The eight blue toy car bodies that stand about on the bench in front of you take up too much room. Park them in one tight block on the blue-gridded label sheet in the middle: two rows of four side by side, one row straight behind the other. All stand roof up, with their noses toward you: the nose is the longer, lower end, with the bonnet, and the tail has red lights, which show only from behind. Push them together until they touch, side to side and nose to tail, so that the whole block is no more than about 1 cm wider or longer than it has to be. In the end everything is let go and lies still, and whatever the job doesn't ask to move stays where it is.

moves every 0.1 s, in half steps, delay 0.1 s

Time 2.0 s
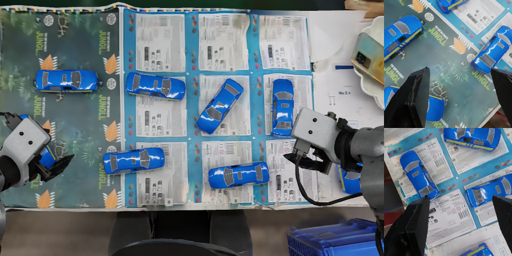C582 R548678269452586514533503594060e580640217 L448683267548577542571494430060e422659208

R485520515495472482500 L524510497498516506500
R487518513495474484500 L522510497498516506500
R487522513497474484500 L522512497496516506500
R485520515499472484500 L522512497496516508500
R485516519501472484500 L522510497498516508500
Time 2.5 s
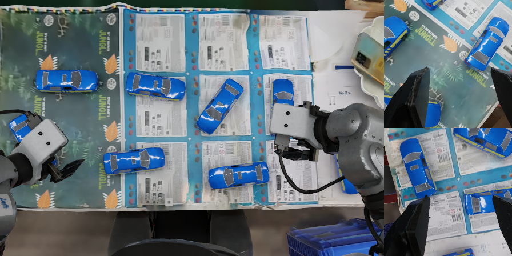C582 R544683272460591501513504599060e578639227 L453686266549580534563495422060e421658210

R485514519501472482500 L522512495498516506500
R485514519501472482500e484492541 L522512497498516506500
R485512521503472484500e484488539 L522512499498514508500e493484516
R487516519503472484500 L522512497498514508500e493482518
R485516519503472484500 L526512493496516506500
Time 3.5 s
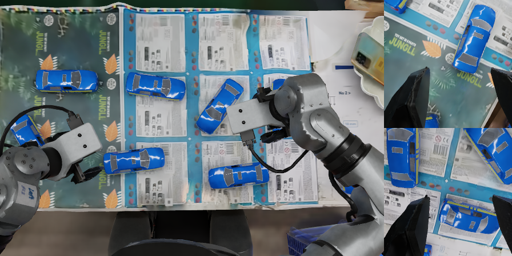C582 R536691278483598490473505596060e570641243 L461692263547586519545496411060e420655217

R479512521507472488500 L520516493496516508500
R479508525511472487500 L518512497498514508500
R480504529513472487500 L518512497501514510500
R480504529513470487500e474484528 L518516495499514510500
R480504531513470487500e472482528 L520514497500514508500
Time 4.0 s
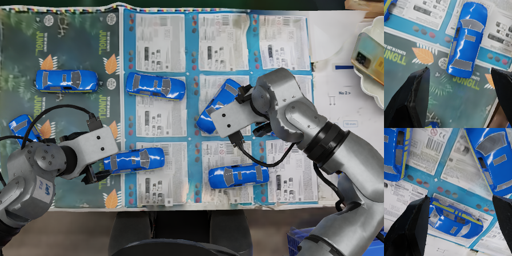C582 R531695281496600492453505588060e565641249 L466695262543590512534496406060e421654223

R481506527511472489500 L518514497500512508500
R481508521510476491500 L516512497500512506500
R481500525512478491500 L514510499500512506500
R481496527514480493500 L514508501500510506500
R485492525512486495500 L510504503502506504500
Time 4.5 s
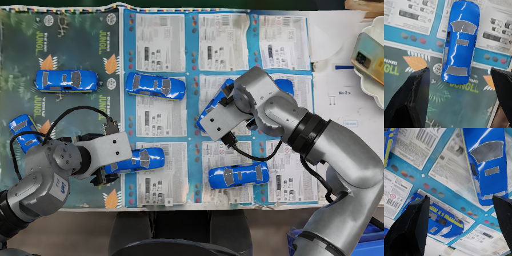C582 R529699283504600495439506579060e560640253 L469698260540592507525496403060e422655228

R487492523512486495500e487482513 L508504502502504504500
R485492523512486497500e485482513 L508504504502506504500
R485494519510486497500 L510502503504508504500e503490518
R483498515508486498500 L510502503504506504500e503490516
R483492521508486498500 L510504499500506502500
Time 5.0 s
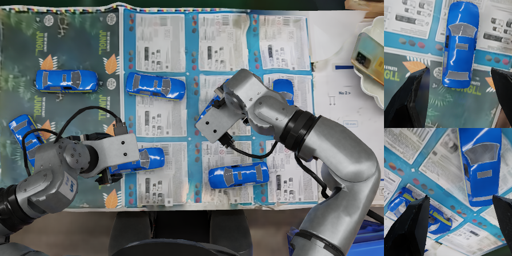C582 R527700286509600501431505572060e558639254 L471699260537593505520498402060e423655231

R485490523510488497500 L512504499
R487490523510490497500 L510502501500506502500
R487488521510490499500 L510500503
R485488521510490499500 L508500504
R485488521510490499500 L506502504502504502500
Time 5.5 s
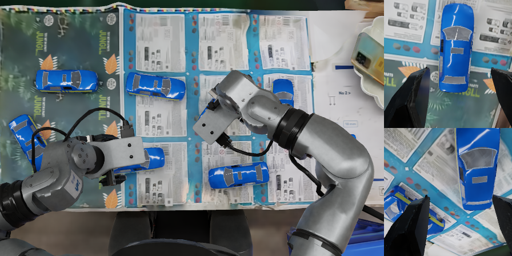C582 R525702286511599503425506566060e556639256 L473701259535594502516496401060e424654233

R485490521510490497500 L506500508504504502500
R485490521510488497500 L508500508504506502500
R485488523512488499500 L508500508504506502500
R487488523512488499500 L508500508504504502500
R485488523510490499500 L508500506504504502500
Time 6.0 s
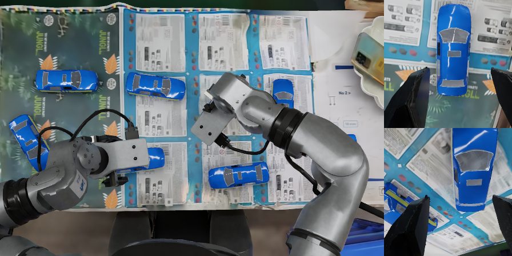C582 R524703288513599507421506561060e554640256 L474702258534594501513496401060e425654235

R485488521510490499500 L508500508e505490516
R487486519508494500500 L505498510e503488514
R491484517508496500500 L504498502
R491484517506498502500 L504496502
R491484517506498502500 L504496504
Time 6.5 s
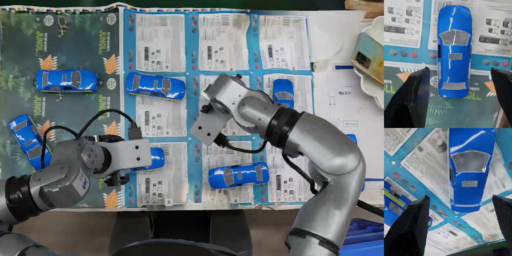C582 R523704288513599509419506558060e553640257 L475702259532595501512497401060e425653236

R491484515506498502500 L504496504
R493486510 L502496506
R494492506 L502496504
R496494506 L502496502
R498498502
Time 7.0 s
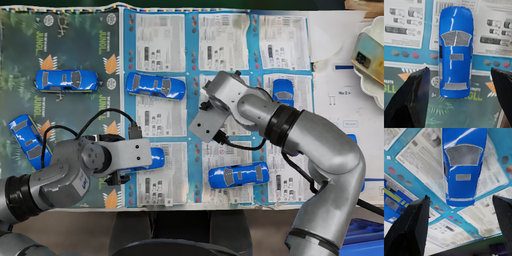C582 R522702290513599511418504558060e553639257 L475702259533595502512498401060e425653237

hold
hold
hold
R496510500
R490522501500496500500
R488530499
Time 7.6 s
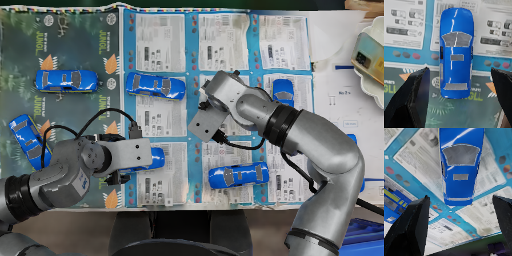C582 R522702290513598512418504558060e552639257 L475702259533594502512498401060e425653237

R496534496
R500536496
R504530498
R506524498
R506520498
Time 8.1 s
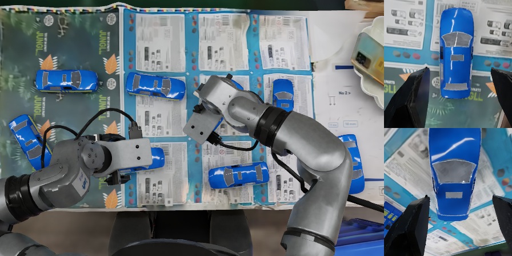C582 R519708291512598513417503556060e550643258 L475702259533594502512498401060e425653237

R504516496
R504512496
R504508494
R504508494
R504506494498498498494
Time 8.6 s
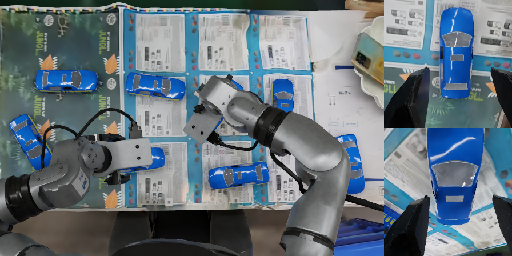C582 R520710291512598513417503556060e549644258 L475702259533594502512498401060e425653237

R504506496498500498494
R502504496498500500488
R502504498500500500488
R502502498500500500488
R502500500500500500488
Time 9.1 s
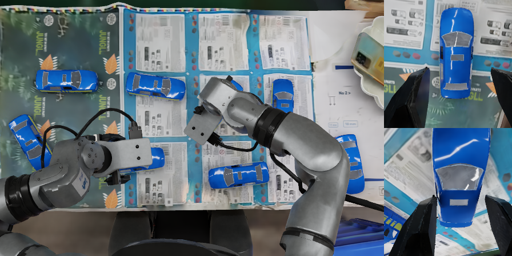C582 R520710290512598512417504556044e549644257 L475702259533594502512498401060e425653237

R502500500500500500488
R502500500500500500494
R500500500500500500494
R500488500500500500494
R500476500500500500504
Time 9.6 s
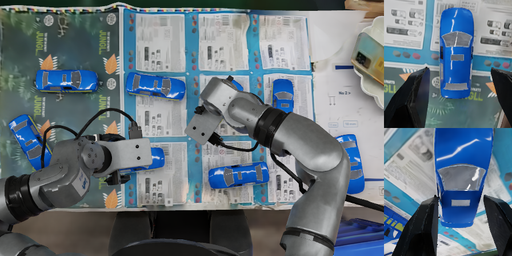C582 R520710290513598512417504556043e549644257 L475702259533594502512498401060e425653237

R496458504500490500500
R489446513502480502500
R487438515500468502500
R487434513498462502500
R489454511498464502500
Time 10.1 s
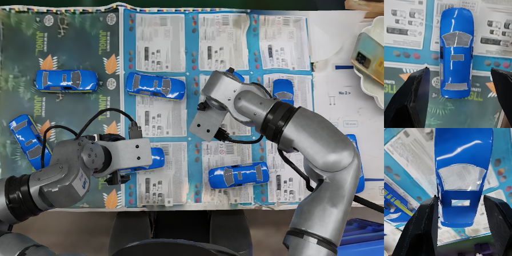C582 R520701292512598515411504545043e551639258 L475702259533594502512498401060e425653237

R491478511498470502500
R490496509498476502500
R493496512500478502500
R494498508500484500500
R495496510502484500500
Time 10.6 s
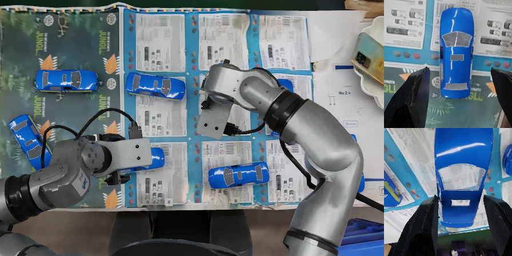C582 R519698293508599515403504526043e550635259 L475702259533594502512498401060e425653237

R493496510502482500500
R493496512502478500500
R493496512500478500500
R497498510500484500500
R497498510500484500500
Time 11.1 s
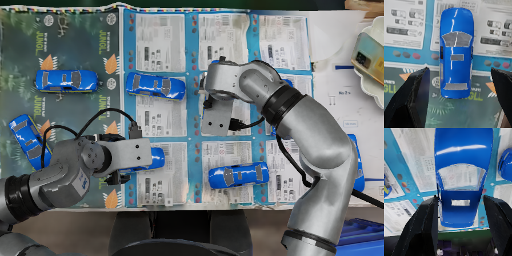C582 R518698295505599516401503512043e548635260 L475702259533594502512498401060e425653237

R497496512502482500500
R493496512502478500500
R497496512502482500500
R498498508500490500500
R500496506
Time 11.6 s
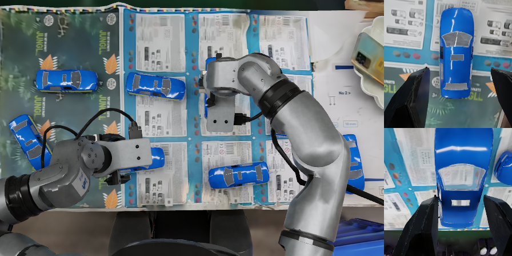C582 R517698296503599516400503499043e545635261 L475702259533594502512498401060e425653237

R498496504
R496494504
R496494504
R498496502
hold
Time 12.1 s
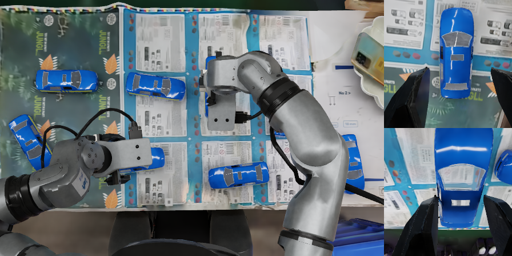C582 R517698297503599516400504498043e545634261 L475702259533594502512498401060e425653237

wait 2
R496510498502498500500 L502508500500502502500
R494522496502496500500 L502518498
R492532494500494500500 L502524496
R492534492 L500524500
R496534494 L502524500
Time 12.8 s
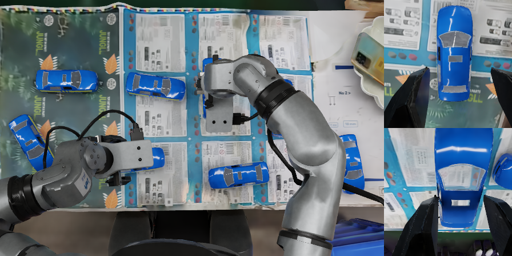C582 R516701297502598517400503495043e544636261 L475704259532595501511498401060e426654237

R502534498 L502526502
R504538500 L502528502
R504528500 L500520500
R506524500 L500518500
R504522500 L500516500
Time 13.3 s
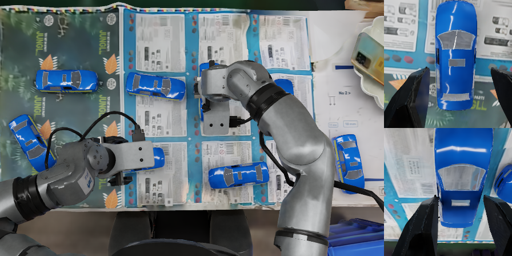C582 R515707296502599517400503495043e542639261 L475708259532595501511498401060e426656236

R502520498 L500514500
R504514498 L500510500
R506508498 L502506500
R504506498 L502504500
R502506498498500500514 L502504498500500500494
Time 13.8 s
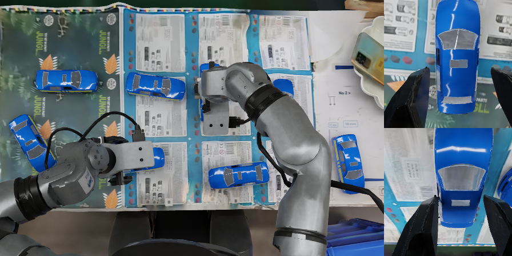C582 R515709296502598517400503495043e541641261 L475710259532595502511498401060e426656235

R504506498 L500504498500500500494
R502506496 L500502500500500500488
R502504496500500500491 L500502500500500500488
R502502498500500500490 L500502500500500500488
R500500500500500500494 L500500500500502500488
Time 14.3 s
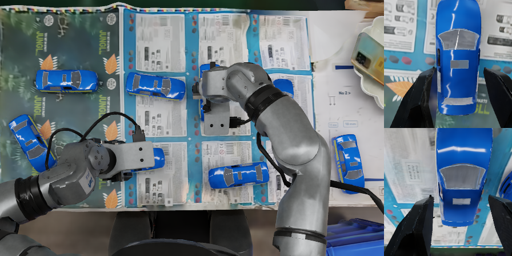C582 R516710296502599517400503495050e541641261 L475711259532595502511498401044e426657235

L500500498500500500488
L500500498500500500494
L500500498500500500494
R500478500 L500488498498500500494
R500460500 L500476498498500500504
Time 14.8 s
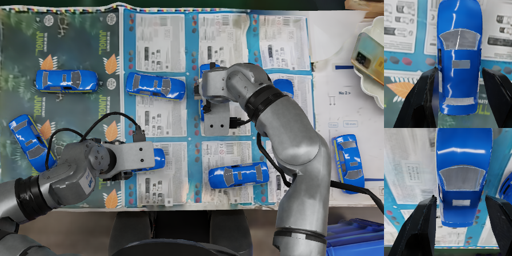C582 R516710296503599517400503495046e541641260 L475710259532595502511499401042e426656236

R500450492498506502500 L504460502500510500500
R497452482496512502500 L510450503500520498500
R499470478494518504513 L510452501500522498500
R497484480494520504513 L512462495498522498500
R497494480494520504508 L510466495498520498500
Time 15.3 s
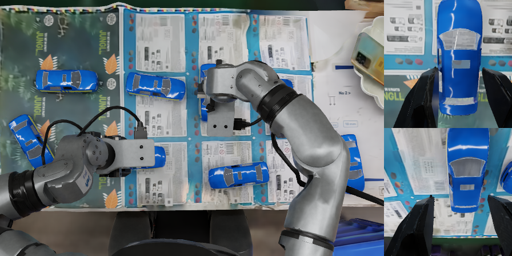C582 R518702294505599515400505502055e546637260 L476702260532595500501500400042e426652239

R501498478494520502500 L510466497498520500500
R499496484496514504500 L506476498498514500500
R499496480496518504500 L510488497498520500500
R503498474494526504500 L512496499498526498500
R502498472492526504500 L512498507502528500500
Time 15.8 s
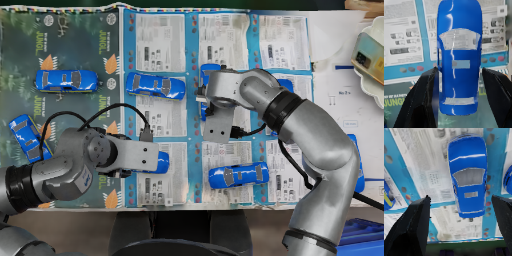C582 R519702291506599512401505513059e550637259 L478697259532595494489498401042e426648241

R502496472492528506500e525516487 L512500507502530500500
R504496470492528506500e527516484 L512500507502532500500
R503494474494526506500 L510500507500530500500
R501492476496526506500 L513498509500530500500
R502494472494528506500 L515498509502532498500
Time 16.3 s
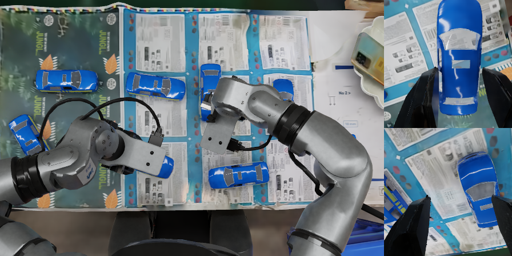C582 R521702284506600505406504534059e556639256 L480697259530594486465497406042e428646244

R503496474494528506500 L513498509502530498500
R500496472492528506500 L510498507502530500500
R502496470492528506500 L513496509502532500500
R504496472494526506500 L513496509502530500500
R504496472494526508500 L513496509502530500500
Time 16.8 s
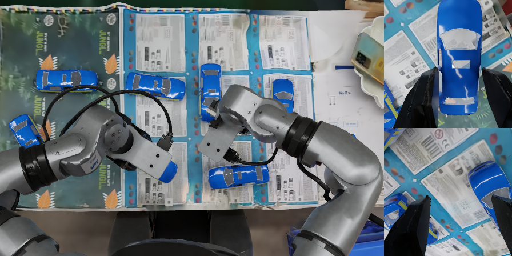C582 R523702278505600499415504553059e560640253 L483698260526594479445497417042e430647247

R504496470494528508500 L513496509502532500500
R503496474494526508500 L513496509502530498500
R500496472496526508500 L513496511502530498500
R502496470496528508500 L513496511502532498500
R504496472496528506500 L513496511502528500500
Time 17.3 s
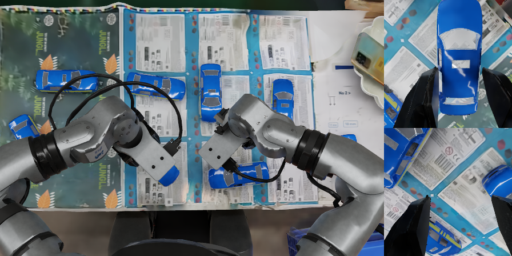C582 R526702273500600495427504568059e564640249 L485698261522594474427497432042e434647250

R505496474496528508500 L513496509502530500500e521482521
R504496472494528508500 L513494509502532500500e523478523
R505496474496526508500 L512496505500528498500
R502496472496526508500 L514498503498528496500
R504496472496526508500 L514494507500528496500
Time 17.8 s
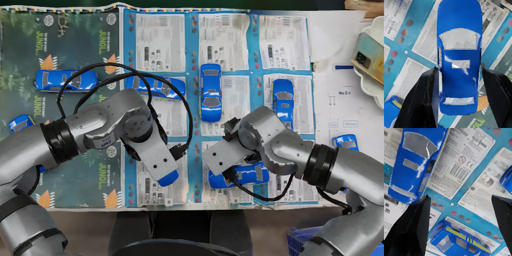C582 R528702267495600492443504582059e568641245 L486699262514594470413497450042e439645254

R504496472496526508500 L517492509500530498500
R503496476498524508500 L513492511502526498500e527480519
R503498476498522508500 L513492511502524498500e525476519
R503498478498520508500 L510494505500522498500
R503496480498518506500 L514496501498520496500
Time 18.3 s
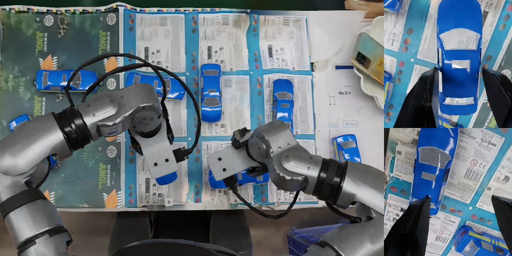C582 R529702262489599492459503591059e571641241 L488699263508595468405497469042e444643258

R501496486500512506500 L510492505498512498500
R501498486500510504500 L510490507500512498500
R501498486500510504500 L510490507500512498500e517478511
R501498484498512504500 L510490507500514496500e519474511
R503498484498512504500 L510492505500512496500
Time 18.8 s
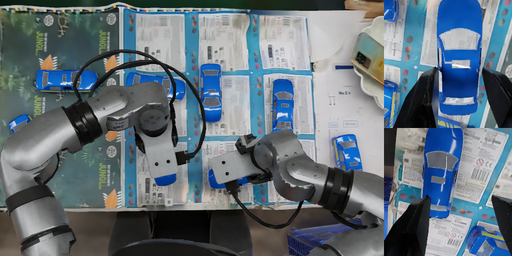C582 R530701259486599493467502594059e573641238 L489699263504594467402497480042e447643259

R503498486498510504500 L510494501498510496500
R501498486498510504500 L512490503500508496500
R501498488500508504500 L512488507500508496500
R501500488500506504500 L510490507500506498500
R501500490500506502500 L510490507500506498500e516480507
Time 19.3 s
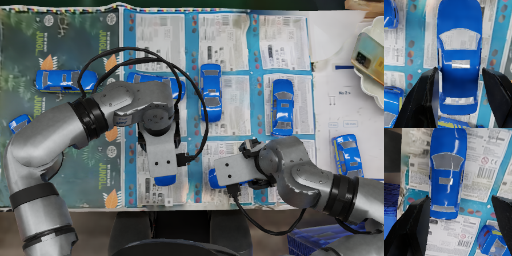C582 R531701257483598493475502597059e575641236 L490699263502594466401498489042e450641260

R499500488498508504500 L510490507502506496500e516476507
R501500486498508504500 L510490505500508496500
R501498484498508504500 L510494501498508496500
R501498486500508502500 L512490505500508496500
R501498486498510502500 L512490507500508496500
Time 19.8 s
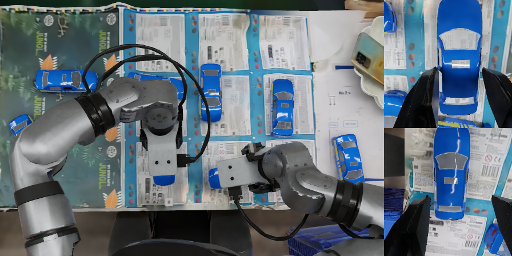C582 R532701255481598495481502598059e576641233 L490699264499594466400498496042e453639262

R503500486498510502500 L512490507502508498500
R503500488498506502500 L510490507502506498500
R502500492 L506488508e510482503
R500500494 L506490508e508482504
R498500494 L506490506
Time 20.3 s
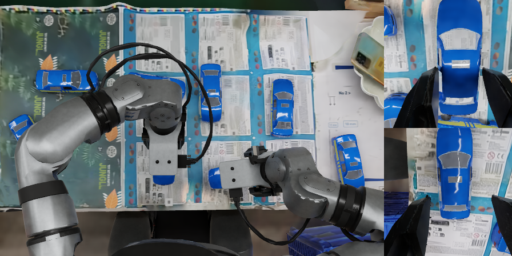C582 R532701254480598495486502599059e577641232 L491699264496594467400497502042e455639262

R500500494 L508492504
R500500494 L506492506
R500500494 L506492504
R498500496 L504496502
hold
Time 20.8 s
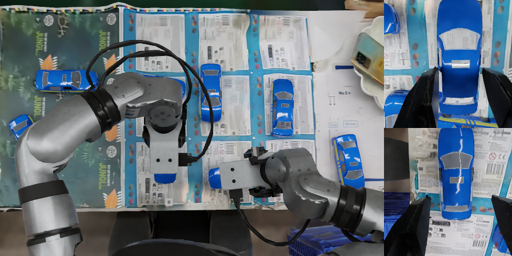C582 R532701254479598495486502599059e577641231 L491698265498594466400498501042e455638262

hold
hold
hold
R496508498 L500512502
R492516498 L500524502
R488522499500498500500 L498534504
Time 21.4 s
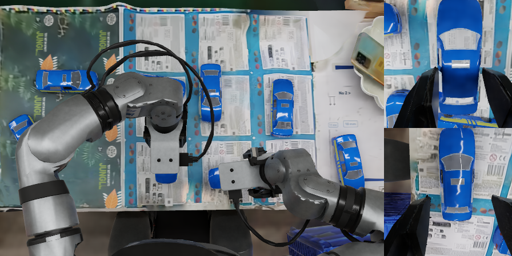C582 R531702253479598494485503599059e576641232 L492699265499594466400499501042e456638262

R494522500 L494532506
R498522502 L494532504
R502522502 L494534504
R502526502 L494538502
R502518502 L494526502
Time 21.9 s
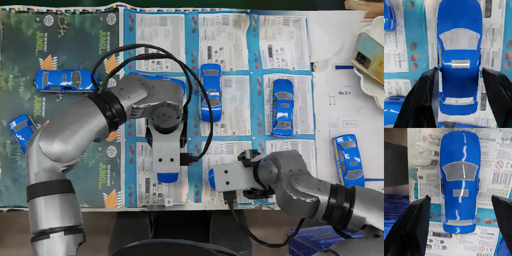C582 R530706253479598494485503599059e575645233 L492705265499594466400499501042e457642262

R502516502 L494522502
R502514502 L494524500
R500512502 L494522500
R500508502 L492514500
R500504500 L494508500
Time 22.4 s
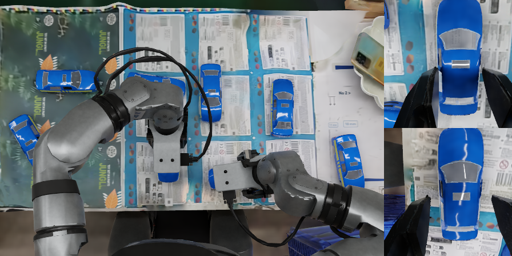C582 R530709253479598494485503599059e575646232 L493709265499594466400499501042e459645262

L494506498
R500502500500498500494 L494506498500502502514
R500502500500498500494 L494506498
R500502500500498500488 L494504500
R500502502500500500488 L496502500500500502491
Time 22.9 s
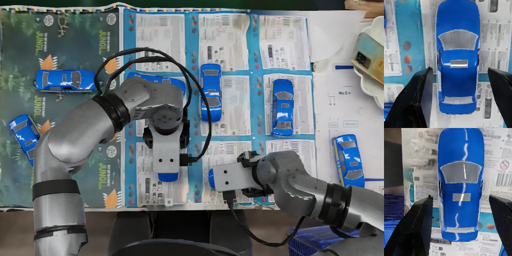C582 R530709253479598494484503599052e575646232 L492710265499594466400499502054e459645262

R500500502500500500488 L498502500500500500490
R500500500500500500488 L498502500500500500494
R500498500500500500488 L500500500
R500500500500500500494
R500500500500500500494
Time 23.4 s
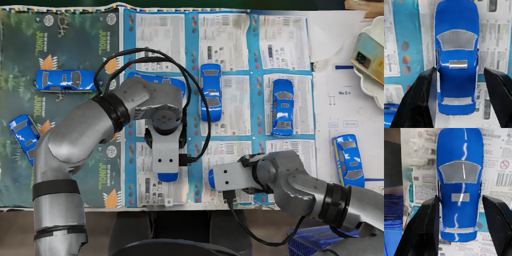C582 R530710253479598494485503599041e575646232 L492710265498594466400499502046e459645262

R500488500500500500494 L500480500
R500474500500500500504 L500460500
R494458502500492500500 L502448506500492500500
R488450507500484500500 L507450510500484498500
R486454505500480500500 L505468512500480498514
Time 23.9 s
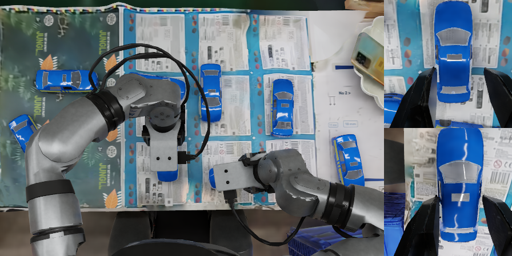C582 R530705254480598494481502598041e575644233 L491705266498595468400498499046e457642262

R490462503498484500500 L503484514500478498514
R490468501498484502500 L503494514500478498508
R490468503500486502500 L503494518500478498500
R492474502500488502500 L503494514500482496500
R486486505500482500500 L501496520502476498500
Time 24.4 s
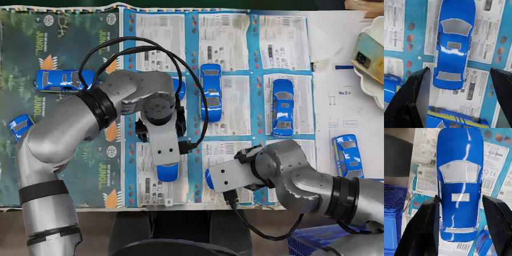C582 R528697255480598492469502595041e574640236 L490702269503595468401497484059e454640262

R482494509500474500500 L499496526502466498500
R484500509500478500500 L501496522502470498500
R489502511500476500500 L501496524502468498500
R485502511500472500500 L502498528502466498500
R485502513500476500500 L501498524502470498500
